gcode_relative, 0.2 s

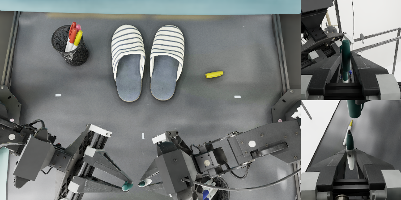R -167 -10 216, -28 76 -59, 94 33 -2, 10. L -171 28 297, -36 -93 3, -93 36 -10, 11. Camera -159 -21 784, 28 1 -96, 2 -100 -1

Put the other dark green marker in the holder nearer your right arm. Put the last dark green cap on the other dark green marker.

T1 G91 G1 X-0.9 Y1.9 Z1.4 A0.8 B-0.5 C0.4 S0.0
T2 G91 G1 X-0.8 Y-3.4 Z-0.7 A-0.5 B0.8 C0.0 S0.0
